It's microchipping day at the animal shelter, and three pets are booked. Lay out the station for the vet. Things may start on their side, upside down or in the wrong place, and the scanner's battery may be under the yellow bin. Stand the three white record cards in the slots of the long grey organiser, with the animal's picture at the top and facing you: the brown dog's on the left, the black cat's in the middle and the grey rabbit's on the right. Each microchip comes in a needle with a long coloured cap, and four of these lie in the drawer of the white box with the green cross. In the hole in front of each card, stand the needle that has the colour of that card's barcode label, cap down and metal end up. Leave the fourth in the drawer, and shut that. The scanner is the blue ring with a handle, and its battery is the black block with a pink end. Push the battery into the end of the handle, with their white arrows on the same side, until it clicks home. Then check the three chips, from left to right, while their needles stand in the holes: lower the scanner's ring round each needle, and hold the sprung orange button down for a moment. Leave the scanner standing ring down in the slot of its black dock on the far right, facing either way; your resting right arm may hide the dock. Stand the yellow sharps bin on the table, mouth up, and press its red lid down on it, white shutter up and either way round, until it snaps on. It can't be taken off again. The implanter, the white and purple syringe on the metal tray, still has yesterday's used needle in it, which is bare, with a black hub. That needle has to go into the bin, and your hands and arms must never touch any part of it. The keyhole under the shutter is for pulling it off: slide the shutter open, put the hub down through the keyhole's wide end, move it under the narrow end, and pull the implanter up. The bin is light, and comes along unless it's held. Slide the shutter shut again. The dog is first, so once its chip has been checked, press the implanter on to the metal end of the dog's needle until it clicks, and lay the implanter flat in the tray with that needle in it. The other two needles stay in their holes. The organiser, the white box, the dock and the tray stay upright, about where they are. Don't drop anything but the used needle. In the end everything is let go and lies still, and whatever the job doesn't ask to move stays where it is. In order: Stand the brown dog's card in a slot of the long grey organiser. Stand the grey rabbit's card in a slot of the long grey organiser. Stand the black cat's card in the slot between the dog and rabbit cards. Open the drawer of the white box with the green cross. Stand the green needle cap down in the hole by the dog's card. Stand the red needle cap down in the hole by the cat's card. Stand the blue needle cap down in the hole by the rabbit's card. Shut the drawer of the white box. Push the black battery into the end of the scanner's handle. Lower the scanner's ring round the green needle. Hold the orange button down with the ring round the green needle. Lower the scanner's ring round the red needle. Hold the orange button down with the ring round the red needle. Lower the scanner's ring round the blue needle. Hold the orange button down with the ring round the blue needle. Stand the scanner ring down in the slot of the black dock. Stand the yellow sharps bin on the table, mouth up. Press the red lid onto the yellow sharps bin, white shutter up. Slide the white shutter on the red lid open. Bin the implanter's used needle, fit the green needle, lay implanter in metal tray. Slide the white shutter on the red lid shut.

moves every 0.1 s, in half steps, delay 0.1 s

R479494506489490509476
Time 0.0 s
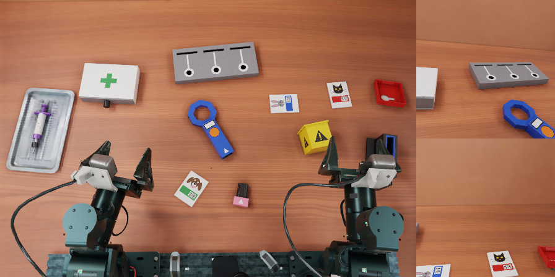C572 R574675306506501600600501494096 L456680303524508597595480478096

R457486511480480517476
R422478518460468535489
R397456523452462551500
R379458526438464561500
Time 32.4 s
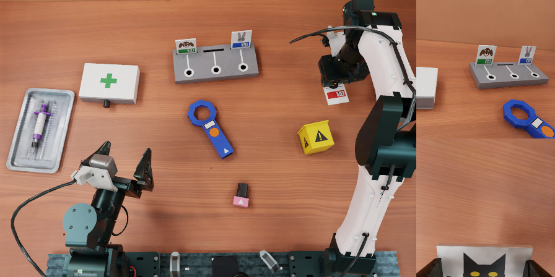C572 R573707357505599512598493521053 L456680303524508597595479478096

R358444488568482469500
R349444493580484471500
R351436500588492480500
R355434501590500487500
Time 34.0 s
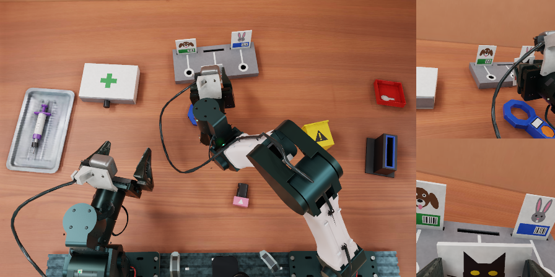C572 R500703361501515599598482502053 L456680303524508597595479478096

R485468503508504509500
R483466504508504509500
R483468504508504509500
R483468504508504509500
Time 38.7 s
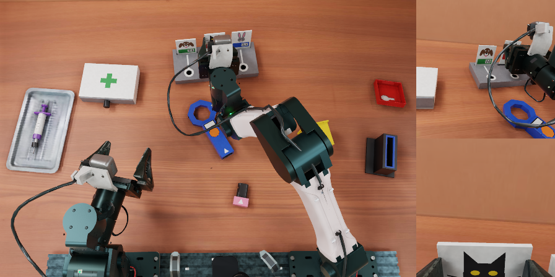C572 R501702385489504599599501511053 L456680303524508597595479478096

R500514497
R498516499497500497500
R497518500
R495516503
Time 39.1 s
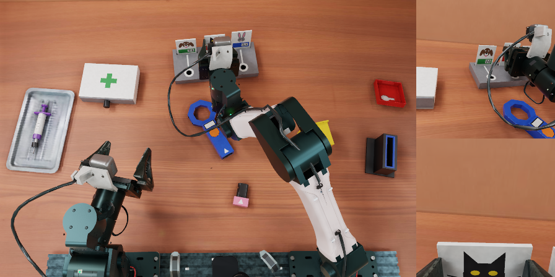C572 R501703385489504599599501511053 L456680303524508597595479478096

R493520505
R496520502
R498520499
R498516496
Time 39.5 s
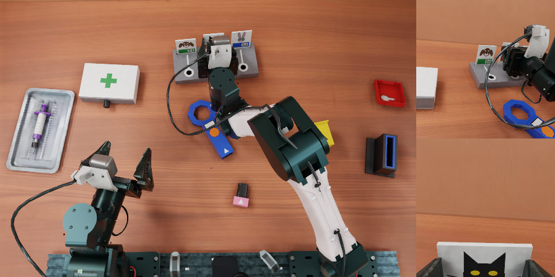C572 R501705386489504599599501511053 L456680303524508597595479478096

R498512496
R500510497
R500510497
R500510497
R501508498
R503508497
R503508497
R501508498
R501508498
R501508498
R501506498
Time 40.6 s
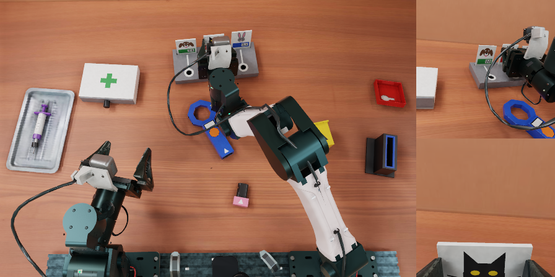C572 R501705386489505599599501511053 L456680303524508597595479478096

R501506498
R501506498
R501506498
R501506498
R501504498
R501504498
R501504498
R501504498
R501504498
R500504497
R500504497
R501504498498500499519 L488522514487496502460
R501504498498500499519 L474542528474492506460
R501496474500498500511 L460560547463490513465
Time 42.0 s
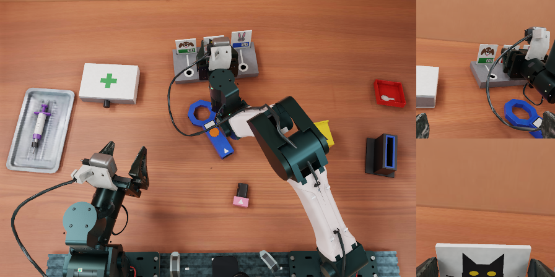C572 R501708385489507599599499511071 L454684305521515597596479483057

R500484453 L457550558463492519483
R500464445 L452536572465496523492
R491442448507498504500 L447532584465498526500
R490430463509500505500 L437542596460500529500
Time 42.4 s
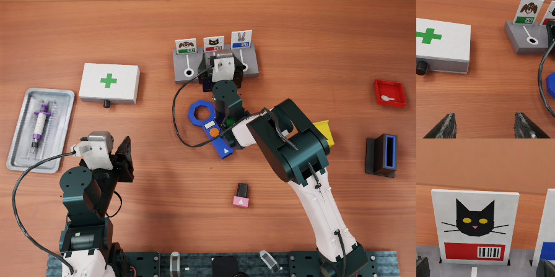C572 R503713377488512599599498512071 L445696315512543590599484495041

R494420476512502508500 L431548604457502529500
R494416492515502510500 L431546597458504528500
R493418499515502510500 L436540582462504526500
R490424502515502510500 L448528561472504521500
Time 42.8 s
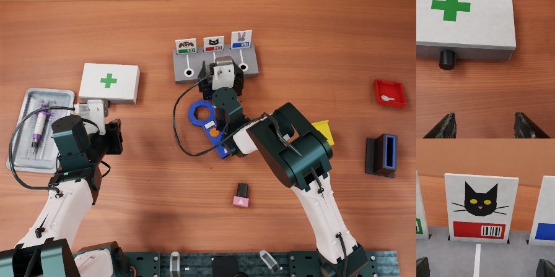C572 R503712374488513598599497512071 L436708329507569572600493497041

R490426502515502510500 L457522545479502516500
R490424502515502510500 L468514528487502512500
R489426504515500510500 L475510521489502509500
R490434502514500509500 L483502514495502506500
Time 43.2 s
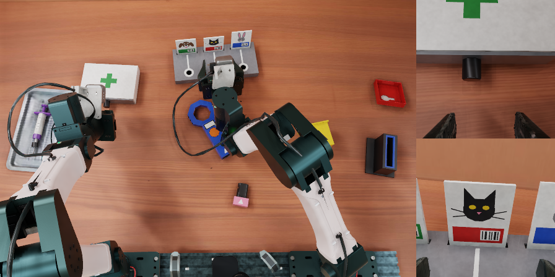C572 R503710374489511599599498512071 L432712334504576564600498496041

R493458502509500505500 L487496512
R497484500 L489494509
L491494508
L492494509
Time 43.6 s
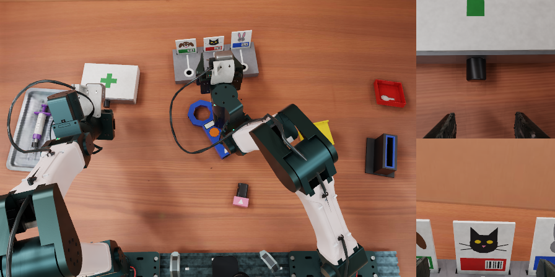C572 R502703374488506599599500512071 L431713334504577563600499495041

L492494509
L494496508
L495498503
hold
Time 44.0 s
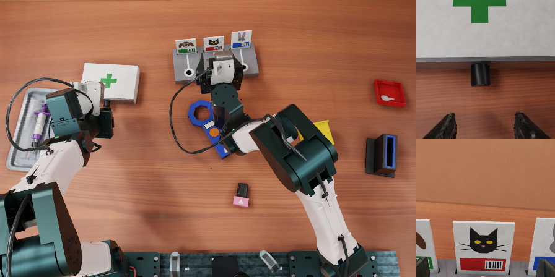C572 R502703374488506599599500512071 L430712335503577563600500495041

hold
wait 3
L502512513
L505524525
L503530534
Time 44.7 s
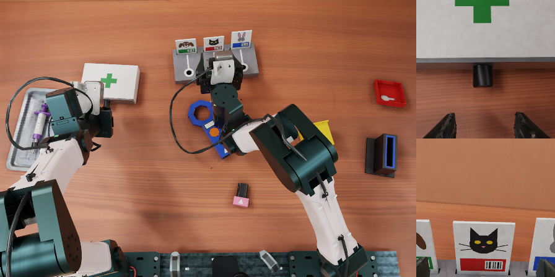C572 R502703374488506599599500512071 L429713336503578563600500495041

L503528537
L506520536
L510516532
L511512525
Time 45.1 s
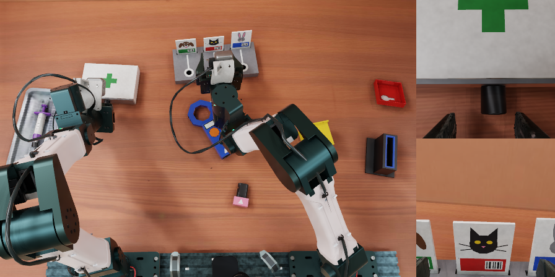C572 R502703374488506599599500512071 L428719341502578562600500496041

L510508522506500500500
L510502516
L509500511
L509496508
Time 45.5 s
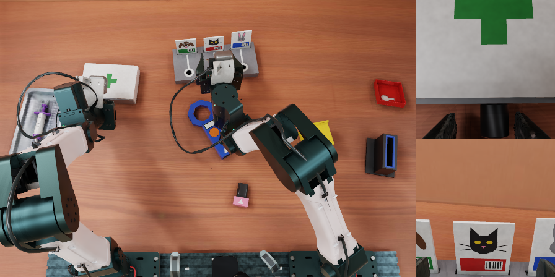C572 R502703374488506599599500512071 L428721343502578563600501496041

L509496508
L510496506
L510496506
L510498503
L506500502
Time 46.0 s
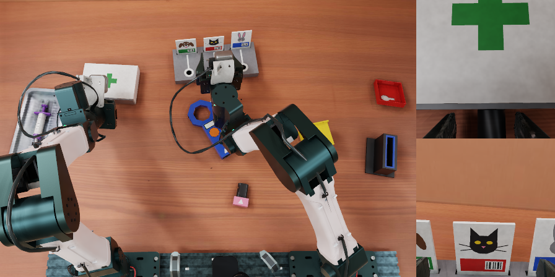C572 R502703374488506599599500512071 L429720344502577564600501496041

hold
hold
hold
hold
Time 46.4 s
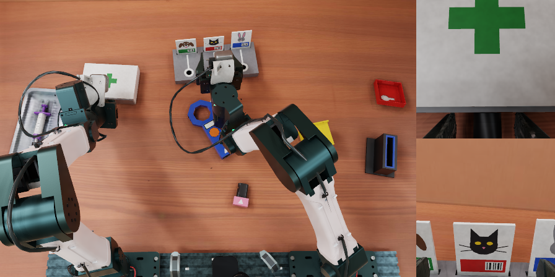C572 R502702374488506599599500512071 L429720344502577564600500496041

L501502498498502499470
L501502498498500499470
L500500500500500500486
L498500499500500500495
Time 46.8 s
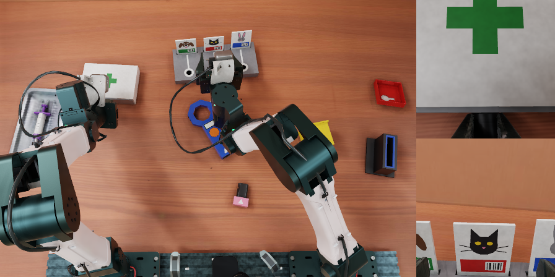C572 R502702374488506599599500512071 L429720344503577564600500496016

L498500499500500500495
L498500499500500500495
L495502478500500500505
L493502455
L494504432498498499500
L497504416
L496504415
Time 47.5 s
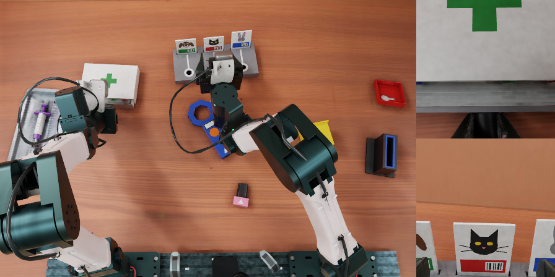C572 R502702374488506599599500512071 L429720338502577564600500496016

L496504415
L496504424
L496502431
L498502446500502500500
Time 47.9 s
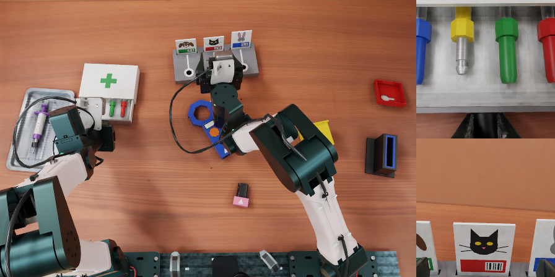C572 R502702374488506599599500512071 L429720328503577564600500496016

L498502456
L499502467
L499502476
L500502482
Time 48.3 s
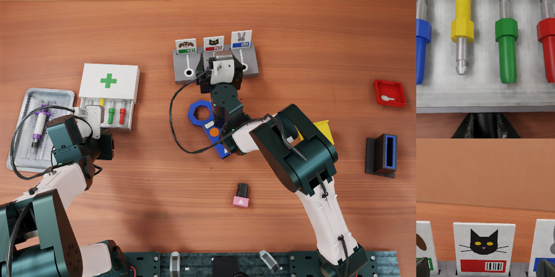C572 R502702374488506599599500512071 L429720324503577564600500496016

L500502482
L500502482
L500502482
L499502486
L499502492
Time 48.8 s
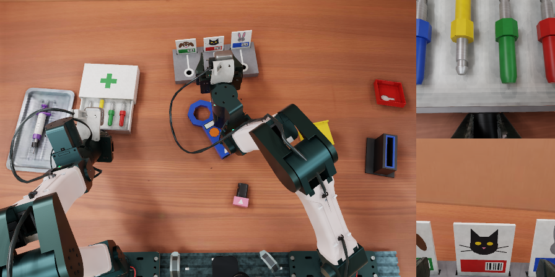C572 R502702374488506599599500512071 L429720323503576564600500496016

L501502496
hold
hold
hold
L501500498498500499514
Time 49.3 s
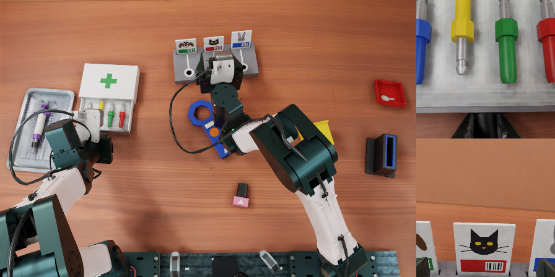C572 R502702374488506599599500512071 L429720322503576564600500495016

L501500498498500499507
hold
hold
hold
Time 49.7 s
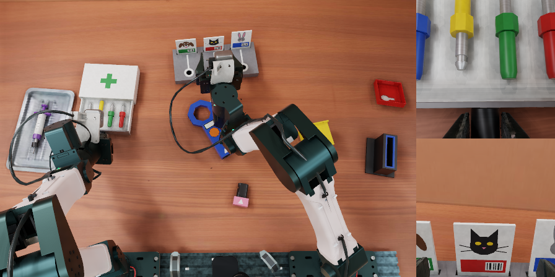C572 R502702374488506599599500512071 L429721321503577564600500496023

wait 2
L500466513506502502500
L501436524512502505500
L498416546505502504500
L495410564496502505500
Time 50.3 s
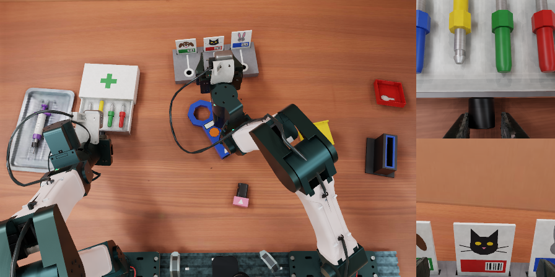C572 R502702374488506599599500512071 L429718320504578562600499496023

L501422577475500502500
L505438578456496499500
L505464580442494503500
L503480584437492507500
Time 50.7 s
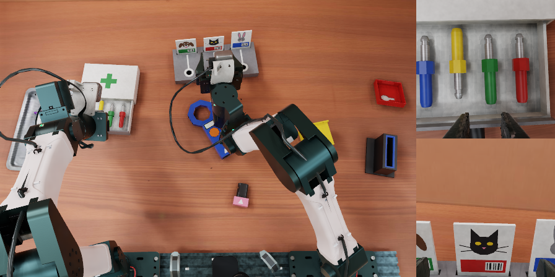C572 R502702374488506599599500512071 L431706329508590543600495493023

L502500575434494513500
L500516565433494517500
L497526544443496518500
L495532527453498518500
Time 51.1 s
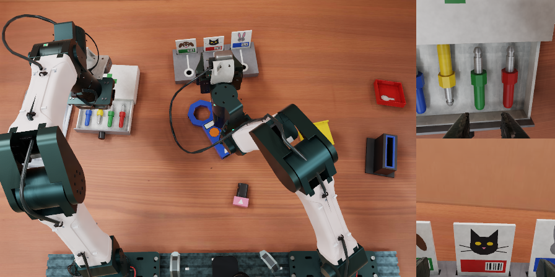C572 R502702374488506599599500512071 L434706338506600497600494496023

L492540509470498514500
L492550504484498513500
L493550499492498509500
L495552496494498508500
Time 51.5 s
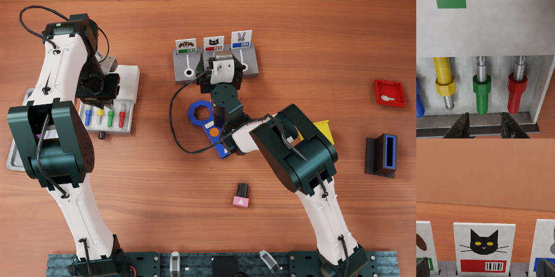C572 R502702374488506599599500512071 L433710338503599485600497497023

L498556493494500508500
L496556492492500506500
L497550495493500505500
L497548497495500506500
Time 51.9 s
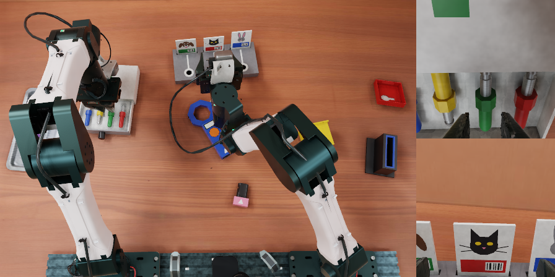C572 R502702374488506599599500512071 L433715337502599485600498497023

L495542496493500505500
L498534493493500505500
L497530495493500505500
L497528495493500505500
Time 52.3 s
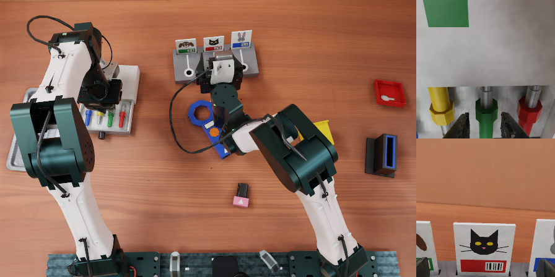C572 R502702374488506599599500512071 L433717337502599486600498497023

L497526497493500505500
L497526497493500505500
L497522497495500503500
L500512500
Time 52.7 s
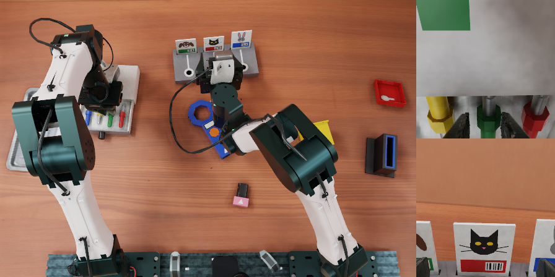C572 R502702374488506599599500512071 L432720337501599483600499497023

L500504500
hold
hold
R527482499497504500500 L503502500500500500486
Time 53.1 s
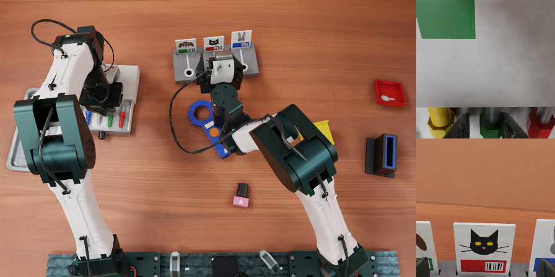C572 R502702374488506599599500512071 L432720337500599483600500498023

R554464498496506499500 L503502500500500500486
R601438492485508496500 L502482504503500500494
R638414488481510494500 L501462508504500501495
R659400485477512493500 L505434507506500500495
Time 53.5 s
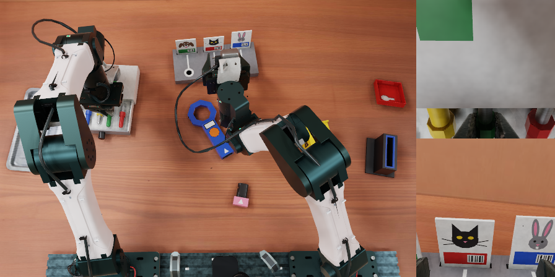C572 R513698373492515598600495508071 L432720337500598483600500497014

R657408481472508492500 L508406506506502500495
R634434475471504491500 L520392507517504504505
R614454473471500491500 L530386507529508509500
R582480475474498491500 L546400505545512515500
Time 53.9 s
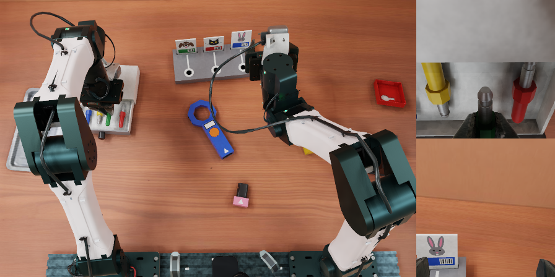C572 R536685371501530595600491502071 L434712335499598481600500496014

R558490478478494492500 L554424501554514520500
R534488484487494494500 L563452509570512523500
R523482491493494496500 L568468516582510524500
R515476497 L567470517585504520500
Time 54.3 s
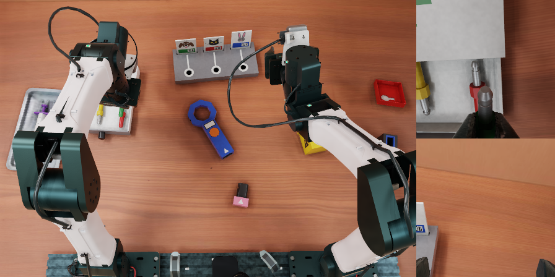C572 R545686367502544590599487505071 L446705339490598517598513488014

R511474499 L560468516584498516500
R510474501 L550470519580492507500
R510476501 L545472517577490502500
R510476501 L541474516572488495500
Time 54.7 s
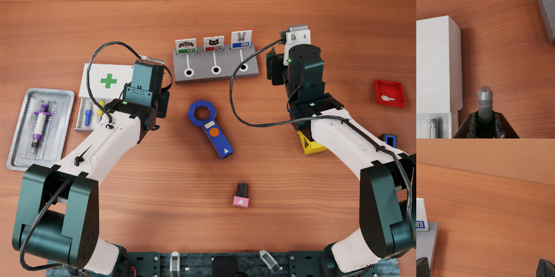C572 R545686367500545589599486507071 L460704346487576564597522493014

R513476500 L541474516567488492500
R510478501 L538484517561488486500
R504486501 L535506514553488484500
L526526509540488484500
